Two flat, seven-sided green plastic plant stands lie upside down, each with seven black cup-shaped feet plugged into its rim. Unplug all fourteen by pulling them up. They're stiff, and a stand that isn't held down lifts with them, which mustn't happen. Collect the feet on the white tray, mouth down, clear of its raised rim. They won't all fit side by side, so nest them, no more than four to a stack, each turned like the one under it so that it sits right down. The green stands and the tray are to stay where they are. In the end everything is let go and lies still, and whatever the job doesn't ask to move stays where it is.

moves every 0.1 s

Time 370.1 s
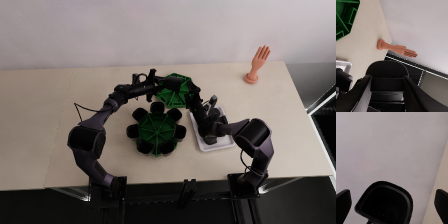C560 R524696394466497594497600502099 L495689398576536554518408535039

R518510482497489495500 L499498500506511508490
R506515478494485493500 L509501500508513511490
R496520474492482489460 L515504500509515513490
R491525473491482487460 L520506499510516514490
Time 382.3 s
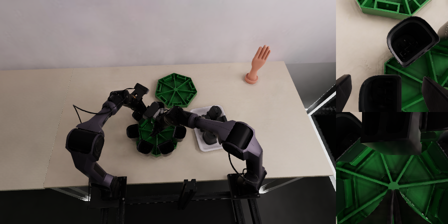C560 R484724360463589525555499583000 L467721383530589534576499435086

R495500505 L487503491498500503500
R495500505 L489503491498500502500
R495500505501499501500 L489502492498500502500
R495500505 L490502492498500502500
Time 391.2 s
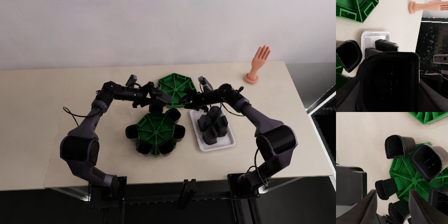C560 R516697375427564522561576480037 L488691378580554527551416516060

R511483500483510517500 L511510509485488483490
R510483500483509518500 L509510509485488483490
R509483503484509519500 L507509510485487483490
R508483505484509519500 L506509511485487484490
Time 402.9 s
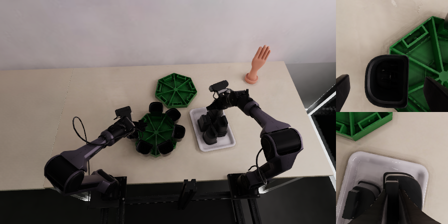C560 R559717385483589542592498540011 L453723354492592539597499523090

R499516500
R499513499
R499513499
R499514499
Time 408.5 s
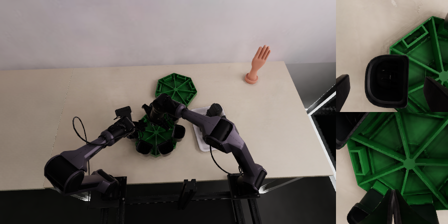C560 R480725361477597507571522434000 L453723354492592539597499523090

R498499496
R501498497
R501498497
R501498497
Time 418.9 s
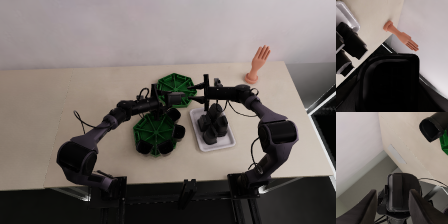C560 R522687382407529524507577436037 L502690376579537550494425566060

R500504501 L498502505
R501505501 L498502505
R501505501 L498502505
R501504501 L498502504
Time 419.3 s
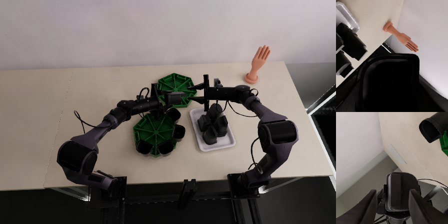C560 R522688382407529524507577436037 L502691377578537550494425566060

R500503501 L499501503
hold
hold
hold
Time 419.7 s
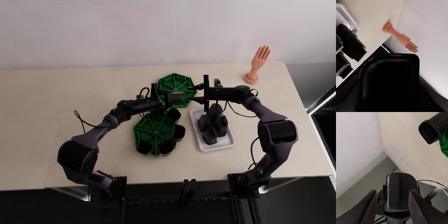C560 R522689382407529524507577436037 L502691377578537550493425566060

hold
R496500501
R491501503500502500500
R486502505
R483503506
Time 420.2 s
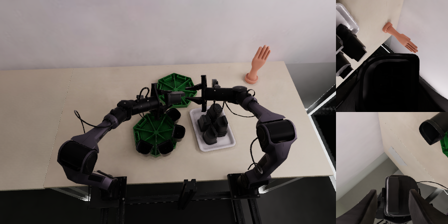C560 R519690382408529525507576435037 L502691377578537550493425566060

R483503506
R484501506
R488499506502501501495
R492497505502501501495
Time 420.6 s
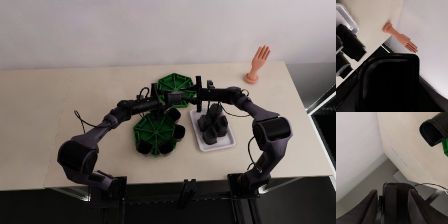C560 R514692384408529526506576435034 L502691377578537550493425566060

R496496504502501501464
R498496503502500501467
R499496502502500500482
R499496502501500500490
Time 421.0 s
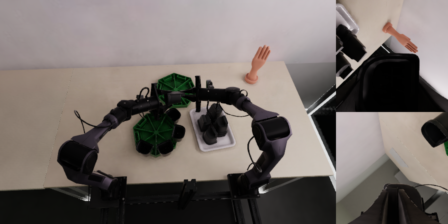C560 R513692384408529526505576435011 L502691377578537550494425566060

R499496502501500500490
R500496502501500500490
R500497501
R500498501 L500501498
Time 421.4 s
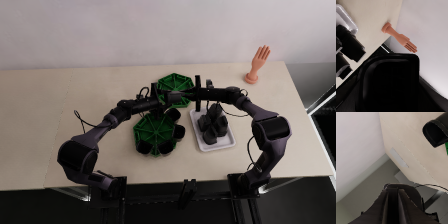C560 R513691384408529527505576436011 L502691378578537551494424565060

L500502498499500500531
L500502498499500500531
L500501499499500500522
hold
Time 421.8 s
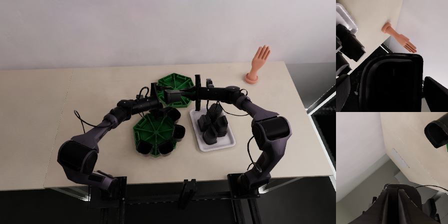C560 R513691385408528527505577436011 L502691378578537551492425566090

hold
hold
hold
R509502499 L492500497
R518504501 L484500495
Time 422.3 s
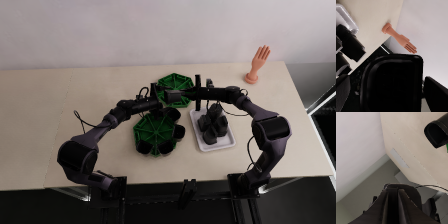C560 R514691385408529527505577436011 L500691378577538551492426566090

R523506499503498495490 L482499486502504504500
R525507498508497490490 L485499479503508508500
R522506496513495485490 L491500474505511514500
R518503495516495483490 L495502473506513517500
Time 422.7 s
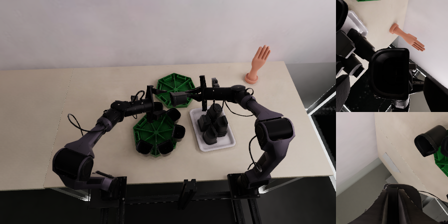C560 R521694384411536526516580442011 L495691372577544547505423564090

R518501497518496482490 L495503475506512519500
R518500501519497481490 L495502477508512520500
R519499503519497481490 L494500480509511520500
R520498504519497481490 L492501482510510520500
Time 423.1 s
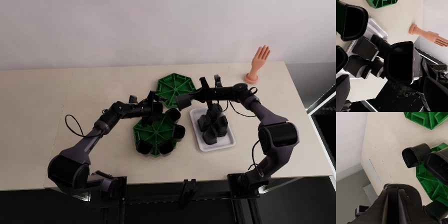C560 R525695384418549529535584458011 L493693364571557541530423556090

R520496504519497481490 L491501484510509520500
R521495504520496481490 L489502486510509520500
R521495505520496482490 L488503488511509520500
R520495505519496481490 L488504488511509520500
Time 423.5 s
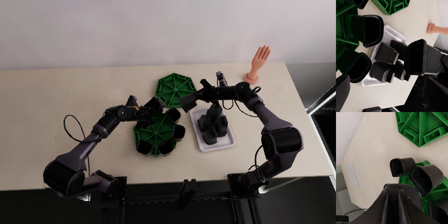C560 R531694384426558534553581476011 L489696359561568540553427543090

R521495506519495481490 L488505488511510519500
R521494506519495481490 L488508488511511519500
R520494505518494481490 L489512486510512519500
R520493505518494481490 L489516484508513519500
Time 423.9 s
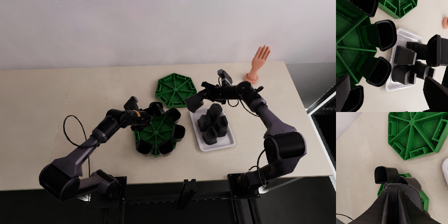C560 R537694384436566541569572493011 L486698355551575541572436528090

R520493505517493480490 L490519482507514519500
R520493505517493480490 L491521481506515518500
R520494505516492480490 L491523480506516518500
R519495504516492480490 L491524480505517518500
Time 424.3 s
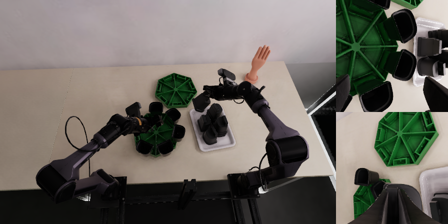C560 R543694385447572545583556508011 L482706348542582538586451512090

R519495504515491480490 L491525479505518517500
R519495504514491480490 L491525478504519517500
R519497503513491480490 L490524478504519516500
R519497504513491480490 L489523480504519516500
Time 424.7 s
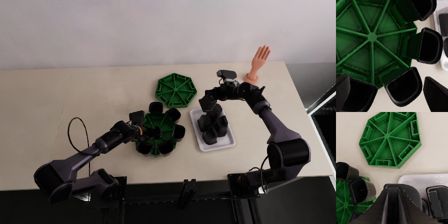C560 R549694385458576549591536522011 L479714341534588533594467492090

R514496504510493486490 L492515487503514511500
R513497503508494487490 L492513489503513510500
R512498503508494487490 L492512489503513510500
R512498502508494487490 L491512489504513510500
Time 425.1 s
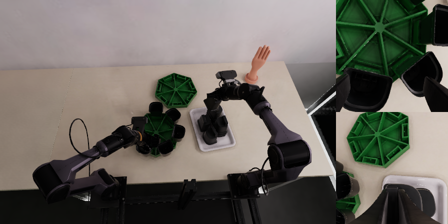C560 R553695385465579551593521531011 L476719337528591531595478478090

R512499503507494487490 L491510492504512510500
R511500502506494489490 L491508495505510509500
R510501502506495490490 L492506496505510508500
R509501502506495491490 L492505496504509507500
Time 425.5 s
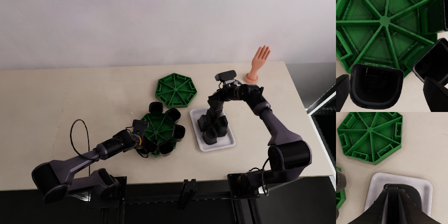C560 R556696386471580552592510537011 L473722335523592532594488467090

R507499502505497493490 L495503497503507505500
R506500503505497494490 L494502499504507506500
R505502503505497494490 L493501501506508507500
R504502503505497495490 L493501501506507506500
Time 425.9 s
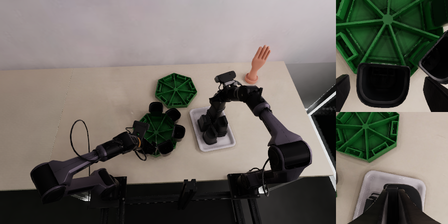C560 R558697386474581553592503539011 L471723335520592535592496460090

R503500502504498496490 L496500501504505504500
R502498502503499498490 L498500500502502502500
R501497502503499499490
R501497502503499499490
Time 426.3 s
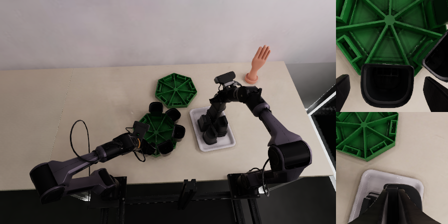C560 R558698386475581553591501540011 L471723335518591536591499458090

R501497502503499499490
R501497502
R501498501
hold
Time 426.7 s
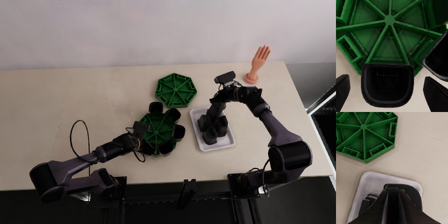C560 R558697386475580555591500541011 L470723335518591537590499457090

hold
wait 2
R500503501
R500506502
R500515502
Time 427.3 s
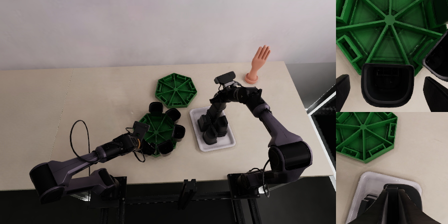C560 R558698386475579556591499541011 L470723335518591537590499457090

R500524502
R499530502
R499531502
R498524502
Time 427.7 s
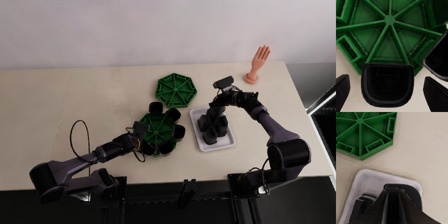C560 R559705386476579556591498542011 L470723335518591537590499457090

R498521502
R498519501
R498519501
R498517501
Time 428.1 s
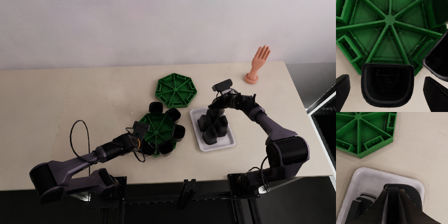C560 R559710387476579556591498542011 L470723335518591537590499457090

R498515501
R499514501
R499512500
R499512500
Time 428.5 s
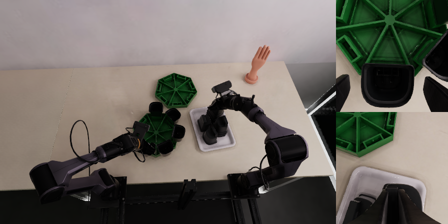C560 R559712387476579556591498542011 L470723335518591537590499457090

R499513500
R499512500
R499509500
R499507500
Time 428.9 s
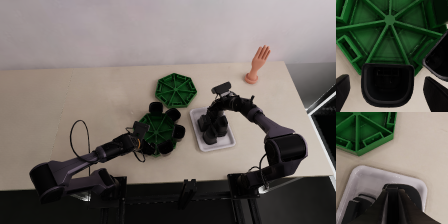C560 R559714387476579556591498542011 L470723335518591537590499457090

R499506500
R499506500
R498506500
R499505500
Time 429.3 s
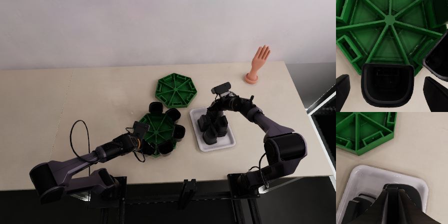C560 R558715387475579556591499542011 L470723335518591537590499457090

R499503500
hold
hold
hold
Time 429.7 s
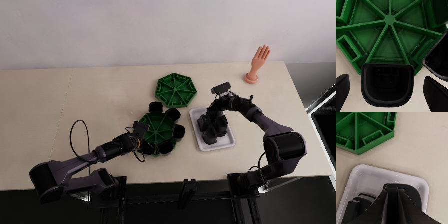C560 R558716387475580555591499542011 L470723335518591537590499457090

R500500500499500500519
R500500500499500500519
R501492498500500500515
R502484496
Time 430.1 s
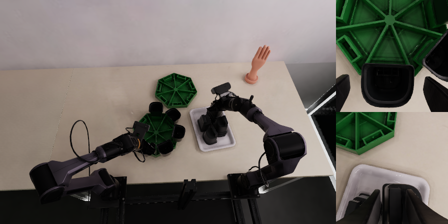C560 R558716386475580555591500541029 L470723335518591537590499457090

R503465491
R504448487500500500500
R493457487494504504470
R482475489488508507470
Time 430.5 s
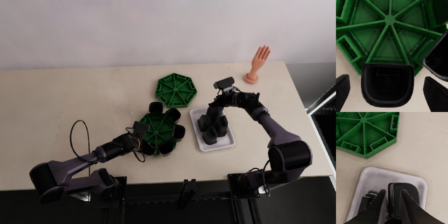C560 R557703384474580553592504539008 L470723335518591537590499457090

R472495490483512509484
R466507490481513509500
R463514492480514508500
R462515493480515507500
